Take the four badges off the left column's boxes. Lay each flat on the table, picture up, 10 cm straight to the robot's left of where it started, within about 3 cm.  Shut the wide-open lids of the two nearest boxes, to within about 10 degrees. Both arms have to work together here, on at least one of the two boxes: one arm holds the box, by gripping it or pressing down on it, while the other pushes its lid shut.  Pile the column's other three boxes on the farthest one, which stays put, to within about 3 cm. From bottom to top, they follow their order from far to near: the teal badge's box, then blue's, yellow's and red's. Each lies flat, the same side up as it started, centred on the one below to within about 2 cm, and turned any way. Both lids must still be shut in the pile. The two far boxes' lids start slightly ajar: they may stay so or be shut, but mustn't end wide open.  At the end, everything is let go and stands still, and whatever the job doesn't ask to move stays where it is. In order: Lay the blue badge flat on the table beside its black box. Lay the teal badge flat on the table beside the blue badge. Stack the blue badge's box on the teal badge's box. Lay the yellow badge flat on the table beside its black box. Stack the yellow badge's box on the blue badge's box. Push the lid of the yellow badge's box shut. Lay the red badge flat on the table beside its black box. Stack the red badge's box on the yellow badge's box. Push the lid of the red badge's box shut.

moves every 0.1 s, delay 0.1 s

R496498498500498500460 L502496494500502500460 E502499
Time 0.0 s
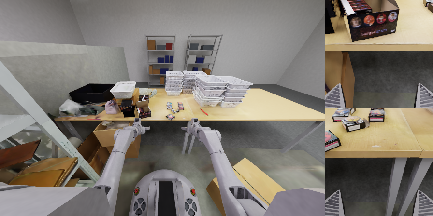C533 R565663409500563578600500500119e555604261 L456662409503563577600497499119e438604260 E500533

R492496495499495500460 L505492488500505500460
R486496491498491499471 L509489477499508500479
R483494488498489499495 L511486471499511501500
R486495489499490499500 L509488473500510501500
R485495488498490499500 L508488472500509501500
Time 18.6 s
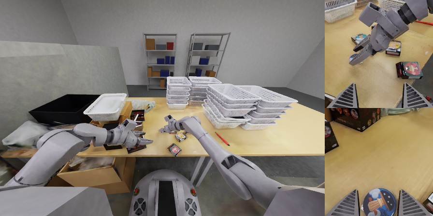C533 R497661403453570554576500565067e560599278 L477624348557564552567500426077e392580233 E500533

R499503499
R499503499
R498496499
R498490499
R503479501500502500500
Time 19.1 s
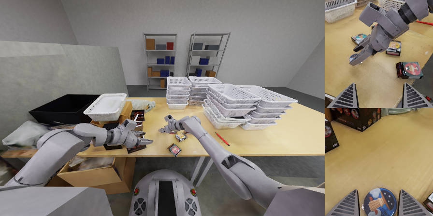C533 R497660402453570554576500565067e560599278 L477624348557564552567500426077e392580233 E500533

R508470502500504500500
R519477507500506500500
R528490510500506500500
R529497509500506500500
R531501508500506499500
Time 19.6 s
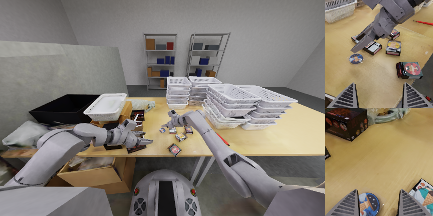C533 R506650406458570558581500558067e561598279 L477624348557564552567500426077e392580233 E500533

R531504507499506499500
R530504506499506500500
R518504503500504500500
R514505501
R515503503500502500500
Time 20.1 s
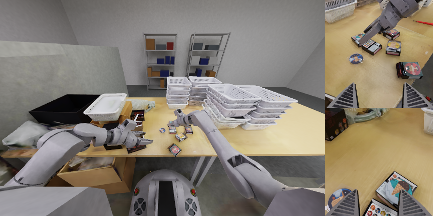C533 R519650409463570562586500551067e563598279 L477624348557564552567500426077e392580233 E500533

R516502504
R512503502499502500500
R510503502
R507502502
R506501502
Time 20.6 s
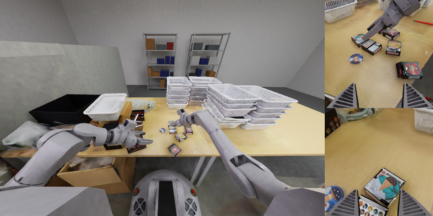C533 R525651411465570562587501549067e565598279 L477624348557564552567500426077e392580233 E500533

R506500503
R505499503
R505499503
R505500502
R504500502
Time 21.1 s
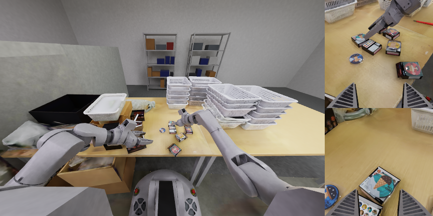C533 R528651412465570562587501548067e566597280 L477624348557564552567500426077e392580233 E500533

R502500501
hold
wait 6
R497501505
R495503509
R491503513
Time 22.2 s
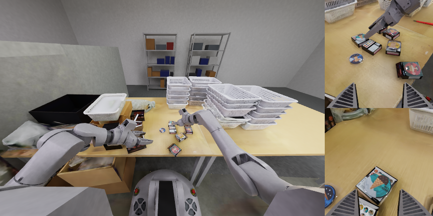C533 R529651413465570562588501548067e566597281 L477624348557564552567500426077e392580233 E500533

R490505515
R491506514
R493506512
R494507510
R495506509
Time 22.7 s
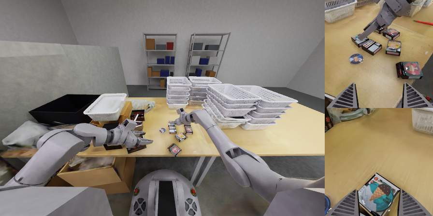C533 R525655419465570562588502548067e563594286 L477624348557564552567500426077e392580233 E500533

R495505506
R496504505501500499500
R497504504
R497503502
R498501501500500499495
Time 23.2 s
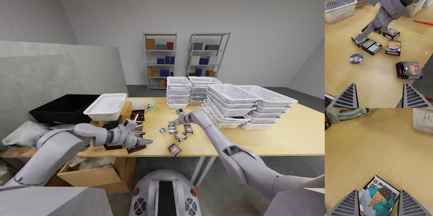C533 R524657421465570562588501548067e561594287 L477624348557564552567500426077e392580233 E500533

R499500501500500499495
R499500501500500499494
R499501500500500499494
R499501499500500499494
R500502499500500499494
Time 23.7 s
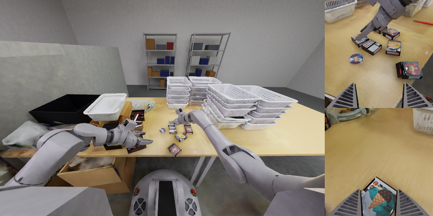C533 R524657422465570563588501548055e561593287 L477624348557564552567500426077e392580233 E500533

R500502499500500499494
R500502499500500499494
R500503499500500499494
R500503499500500499494
R500503499500500499494
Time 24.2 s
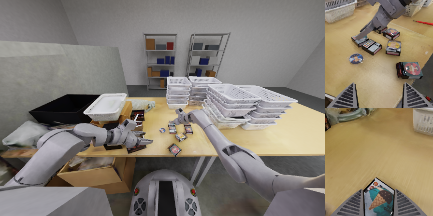C533 R524656422465569563588501548048e561593287 L477624348557564552567500426077e392580233 E500533

R500503498500500499507
R500503498
R500499498
R500495498
R500489498499500499507
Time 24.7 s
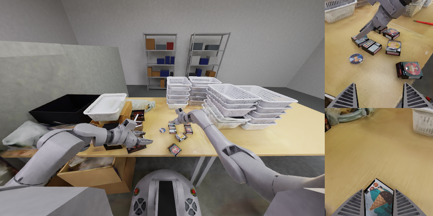C533 R523655422465569563588501548045e561593287 L477624348557564552567500426077e392580233 E500533

R501484499500500499507
R501487501
R500500500500500500507
R500500500
R500498500
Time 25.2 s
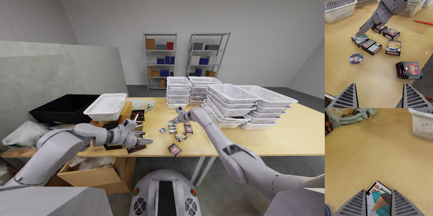C533 R523652421466570563588500548040e561593288 L477624348557564552567500426077e392580233 E500533

R499497500
R500499500
hold
hold
R500499501500500500530
R500499501500500500530
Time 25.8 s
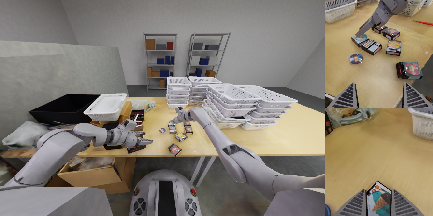C533 R523652421466570563588500548047e561593288 L477624348557564552567500426077e392580233 E500533

R500499501500500500516
hold
hold
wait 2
R501503500
R501507501
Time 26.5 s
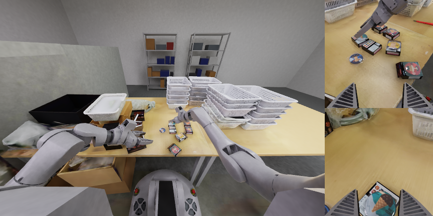C533 R523652422466570563588500548069e561593288 L477624348557564552567500426077e392580233 E500533

R501506501
R500505500
R500506500
R501507500
R501506499
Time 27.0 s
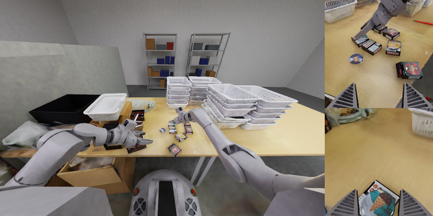C533 R524654422466570563588500548069e561593288 L477624348557564552567500426077e392580233 E500533

R500506499
R500507499
R500507499
R499506499
R499505498
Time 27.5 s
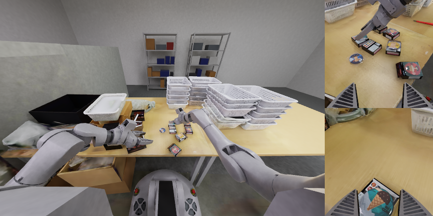C533 R525656423466570563588500547069e561593288 L477624348557564552567500426077e392580233 E500533

R499503498500499499495
R499503498500499499495
R499503498500500500494
R499502499500500500494
R500502499500500500494
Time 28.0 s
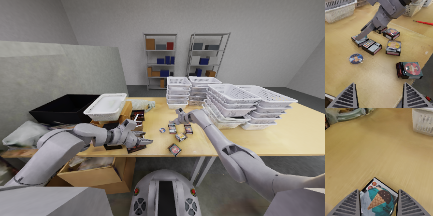C533 R524657423466570563588500548061e561593288 L477624348557564552567500426077e392580233 E500533

R500502499500500500494
R500502499500500500494
R500502499500500500494
R500502499500500500494
R500502499500500500495
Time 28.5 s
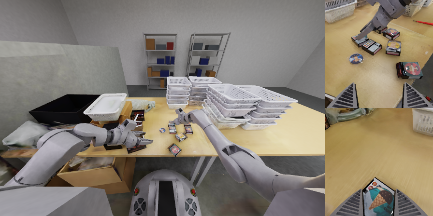C533 R524656423465569563588500548050e561593288 L477624348557564552567500426077e392580233 E500533

R500502499500500499494
R501502499499500499494
R501502499499500500495
R500502498499500500495
R500502498500500500507
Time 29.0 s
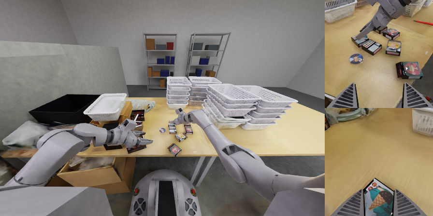C533 R524656423466569563588500548048e561593288 L477624348557564552567500426077e392580233 E500533

R500502498
R500502498
R501502499
R501502499
R501502499
R501502499
R501502499
R501502499
R501502499
R501502499
R501502499
R501502499
R501502499499500499520
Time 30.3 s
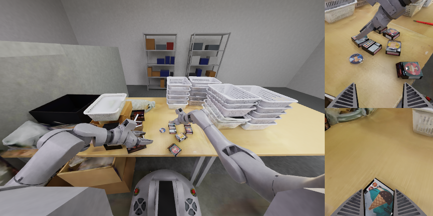C533 R524656423465569563588500548048e561593287 L477624348557564552567500426077e392580233 E500533

R501502499499500499520
R500501499499500500512
R499498501
R499497501
R499497502
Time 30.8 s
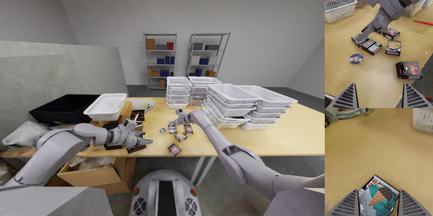C533 R524658422466570563588500548067e561593287 L477624348557564552567500426077e392580233 E500533

R499497502
R499497502
R499497502
R499497502
R499498501
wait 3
R499500500499500501500
R499501500498500503500
R500501500499500503495
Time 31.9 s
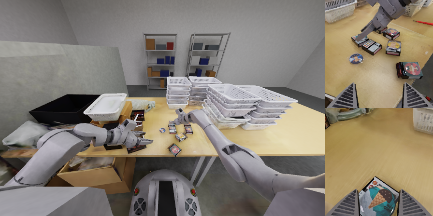C533 R524657422465570562588502548067e561593288 L477624348557564552567500426077e392580233 E500533

R502500501500500501495
R502500501500500500494
R502500501500501500494
R501500501500501500494
R500500500500500500494
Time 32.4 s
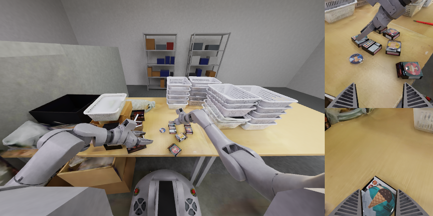C533 R524657422464570561588503548055e561593289 L477624348557564552567500426077e392580233 E500533

R501500500500500500494
R501501500500500500494
R501500500500500500495
R501500500500500500507
hold
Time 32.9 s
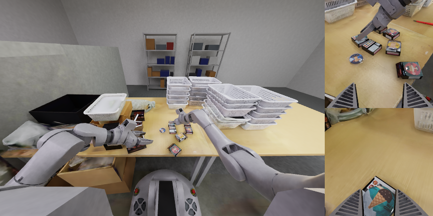C533 R524657422464570561588503548053e561593289 L477624348557564552567500426077e392580233 E500533

hold
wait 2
R501496500
R501493500
R495487500
R489483501
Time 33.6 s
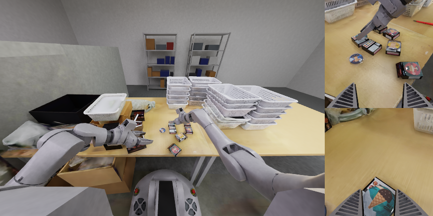C533 R524656422464570561588503548053e561592289 L477624348557564552567500426077e392580233 E500533

R476487501
R466495500
R472499499
R473500499
R469501500
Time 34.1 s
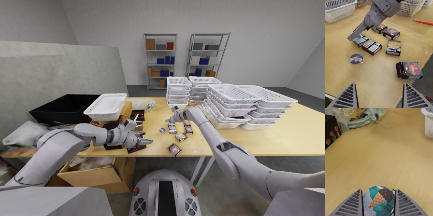C533 R513652422463570561588504548053e555591290 L477624348557564552567500426077e392580233 E500533

R467500499
R473508500
R475517500
R484520500
R493519500
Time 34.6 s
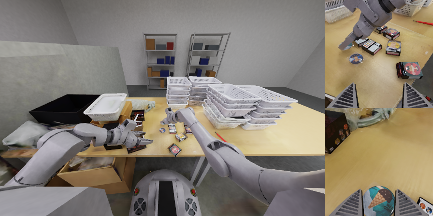C533 R499658422463570561588504548053e547590290 L477624348557564552567500426077e392580233 E500533

R499515501
R499511500
R499506500501500500515
R499502500501500500515
R500503499500500499509
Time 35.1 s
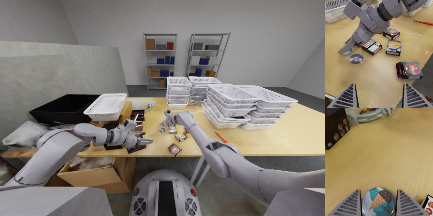C533 R499662422463569562588504548066e546589290 L477624348557564552567500426077e392580233 E500533

hold
hold
hold
R499493500
R499486500
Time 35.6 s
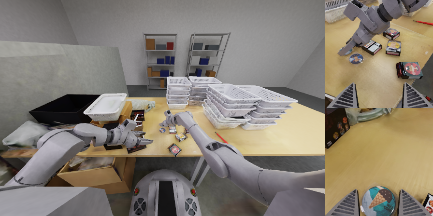C533 R499662422464570562588504548067e545590289 L477624348557564552567500426077e392580233 E500533

R504474494500505500500
R511467488500510499500
R515482476500512500515
R518497469500512500515
R521506465499512500508
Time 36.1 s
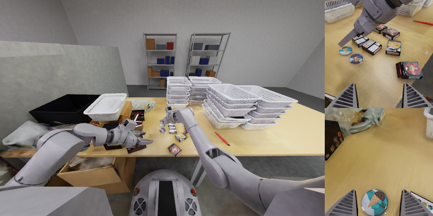C533 R505649416475569568594501533080e541594280 L477624348557564552567500426077e392580233 E500533

R521506466498512500500
R521506466498513500500
R520505468499512500500
R511506478499507500500
R511506481499506500500
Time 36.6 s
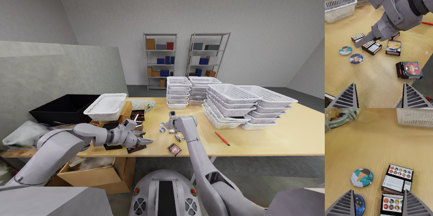C533 R514650402489570571599500515081e534598265 L477624348557564552567500426077e392580233 E500533

R514503482499506500500e502505483
R513504481499505500500e504506485
R513504485499504499500
R506504486499503500500
R504503490
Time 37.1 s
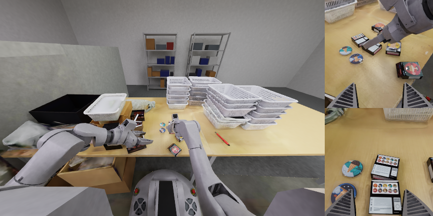C533 R520650396495570571600500507081e533599258 L477624348557564552567500426077e392580233 E500533

R504503491
R505503492
R505503493e510505496
R504503494e511505497
R505503494
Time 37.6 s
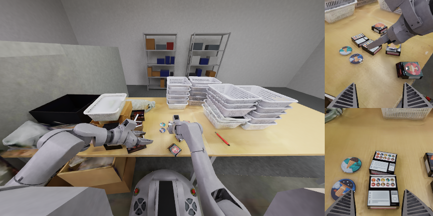C533 R522650393496570571600500506081e534601256 L477624348557564552567500426077e392580233 E500533

R503502494
R501503494
R500503496
R499503497
R499502497
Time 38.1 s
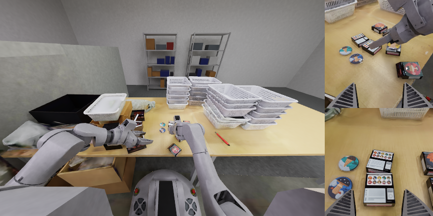C533 R523650392496570571600500506081e536601255 L477624348557564552567500426077e392580233 E500533

R499502497
R499502498
R499502499
R499502499
R499501499
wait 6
R500504503
R500508507
R500511516
R501514523
